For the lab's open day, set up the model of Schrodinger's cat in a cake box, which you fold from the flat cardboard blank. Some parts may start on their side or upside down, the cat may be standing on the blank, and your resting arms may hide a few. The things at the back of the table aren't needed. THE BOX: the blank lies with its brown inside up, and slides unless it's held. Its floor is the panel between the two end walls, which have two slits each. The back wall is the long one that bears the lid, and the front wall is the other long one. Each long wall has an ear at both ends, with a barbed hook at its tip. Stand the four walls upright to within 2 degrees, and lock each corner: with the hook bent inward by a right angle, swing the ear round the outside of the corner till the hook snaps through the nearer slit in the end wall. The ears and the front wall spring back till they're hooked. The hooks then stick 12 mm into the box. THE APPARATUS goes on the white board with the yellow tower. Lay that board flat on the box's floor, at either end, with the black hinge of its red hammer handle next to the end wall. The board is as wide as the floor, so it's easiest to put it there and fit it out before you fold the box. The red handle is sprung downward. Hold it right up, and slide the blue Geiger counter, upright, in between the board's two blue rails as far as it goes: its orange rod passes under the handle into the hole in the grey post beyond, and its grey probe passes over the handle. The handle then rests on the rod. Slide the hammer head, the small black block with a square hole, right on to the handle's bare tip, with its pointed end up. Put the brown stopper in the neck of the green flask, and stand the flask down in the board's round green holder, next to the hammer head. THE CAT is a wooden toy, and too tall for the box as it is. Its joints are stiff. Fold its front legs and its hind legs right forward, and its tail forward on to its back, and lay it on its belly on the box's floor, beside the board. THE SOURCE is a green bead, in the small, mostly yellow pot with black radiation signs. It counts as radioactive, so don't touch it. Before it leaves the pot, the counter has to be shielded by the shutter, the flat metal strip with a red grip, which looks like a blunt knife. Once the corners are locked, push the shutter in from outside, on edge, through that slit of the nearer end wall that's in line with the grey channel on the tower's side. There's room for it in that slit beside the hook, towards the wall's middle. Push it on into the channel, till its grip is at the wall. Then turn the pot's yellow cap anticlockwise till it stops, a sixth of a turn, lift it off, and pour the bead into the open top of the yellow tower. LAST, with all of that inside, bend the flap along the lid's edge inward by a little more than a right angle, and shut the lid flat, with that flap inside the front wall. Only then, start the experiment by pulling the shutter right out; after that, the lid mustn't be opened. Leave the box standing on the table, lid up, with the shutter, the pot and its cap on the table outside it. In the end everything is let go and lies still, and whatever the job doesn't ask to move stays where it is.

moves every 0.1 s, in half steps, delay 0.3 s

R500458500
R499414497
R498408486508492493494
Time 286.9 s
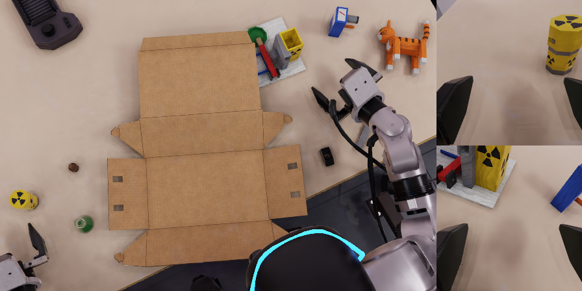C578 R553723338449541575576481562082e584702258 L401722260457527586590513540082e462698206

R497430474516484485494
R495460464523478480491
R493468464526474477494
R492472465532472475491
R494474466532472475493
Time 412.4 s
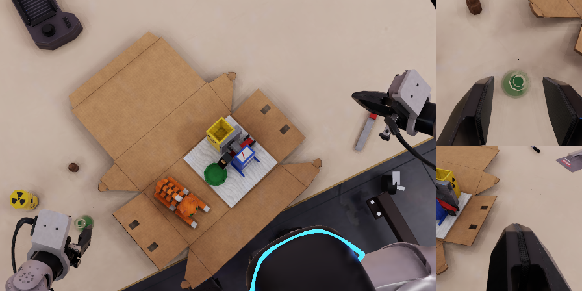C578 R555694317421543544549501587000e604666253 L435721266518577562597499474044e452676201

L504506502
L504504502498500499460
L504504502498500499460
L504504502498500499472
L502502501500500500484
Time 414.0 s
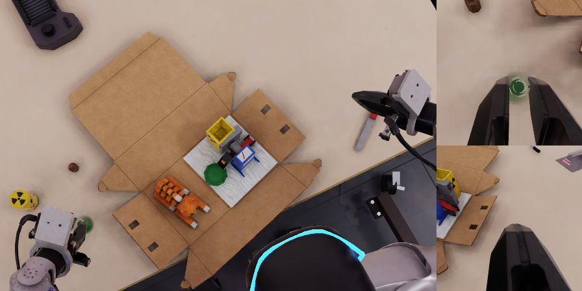C578 R555694317421543544549501587000e604666253 L435721266516578560597499475017e451676202

L556418564501518498490
L565448555496520498490
L565476537492516498490
L563486531492516498490
L564488532496516500490
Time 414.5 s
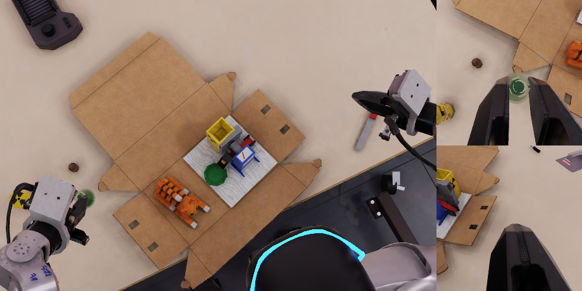C578 R555694317421543544549501587000e604666253 L443699277522575562594501465017e449668209

L565492530496518503490
L569496528496518503490
L570500526500518504490
L572508520501516503490
L576510518501518503490
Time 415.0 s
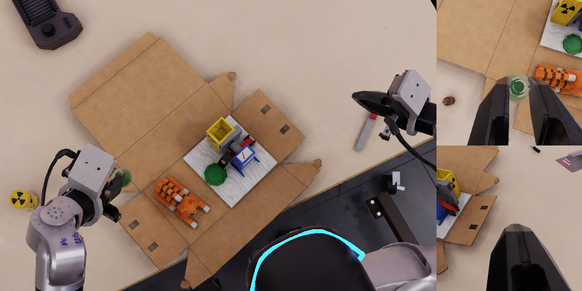C578 R555694317421543544549501587000e604666253 L459695285533577555587497451017e448669220

L576514513502518501490
L573520510502516501490
L572526507502516501490
L570532502503516504490
L566538496503514504490
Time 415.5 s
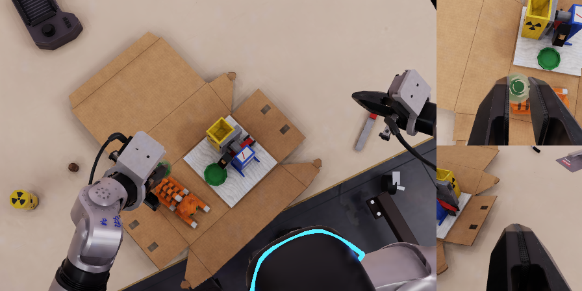C578 R555694317421543544549501587000e604666253 L476699289540577549579497439017e450674229

L561538493503512504490e513524515
L540522499504508502490e505506509
L530524501502508501490
L526526506503506499490
L522530506
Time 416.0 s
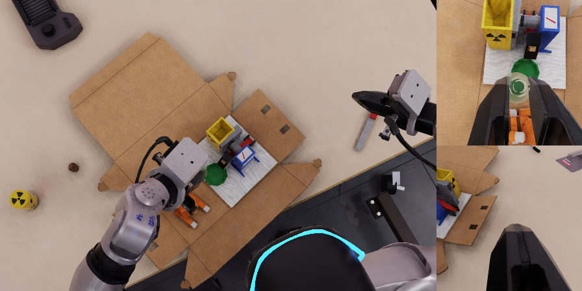C578 R555694317421543544549501587000e604666253 L491708288544578545573498431017e454682234

L515524509
L511514510
L508510511
L506510511e500496504
L506510511e500494504
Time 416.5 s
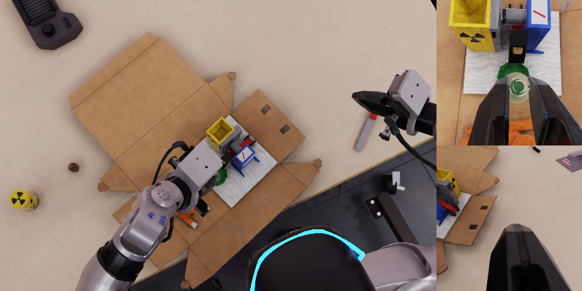C578 R555694317421543544549501587000e604666253 L496714288547578542571496429017e455685234

L508508511
L508508511
L508506511
L504502511
L503498508
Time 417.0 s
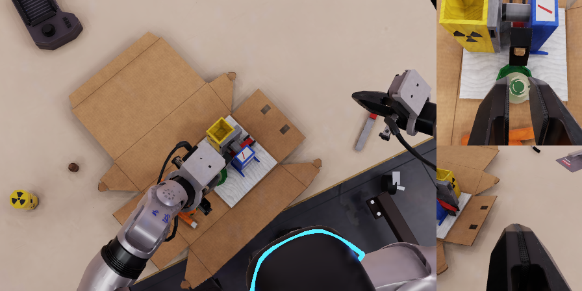C578 R555694317421543544549501587000e604666253 L497718289546578543571497429017e455685235

L501494507
L501494507
L501494507
L501494507
L502494505
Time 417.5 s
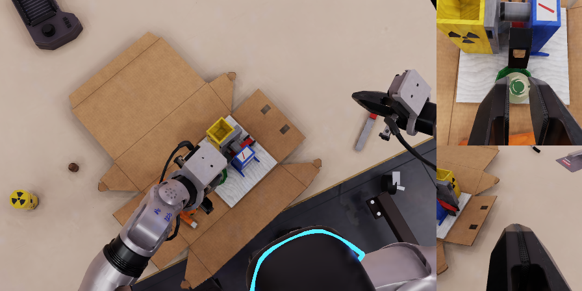C578 R555694317421543544549501587000e604666253 L497719289546578543571497429017e456686235

L503494504
L503496504
hold
hold
hold
hold
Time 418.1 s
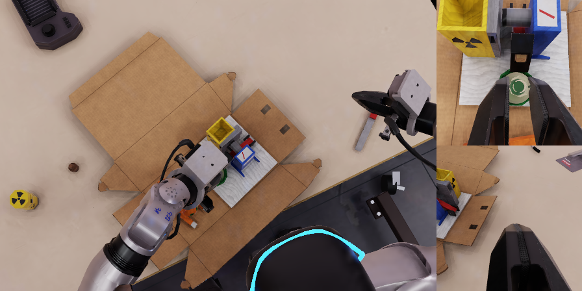C578 R555694317421543544549501587000e604666253 L498718290546577544570498429017e456686235

L501506498501502503490
L503512499502500505490
L502508501
L503504499
L499504497
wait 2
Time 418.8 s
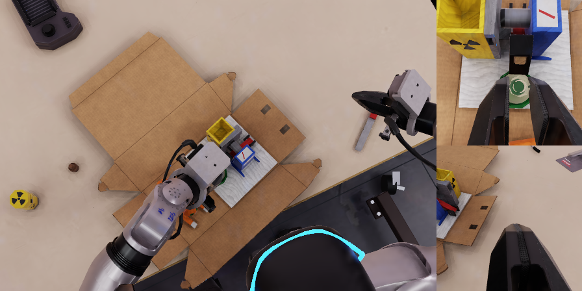C578 R555694317421543544549501587000e604666253 L498719290545577545570500429017e456686236

L501506498
L501508498
L501508498
L502510501
L500506500
L500504500
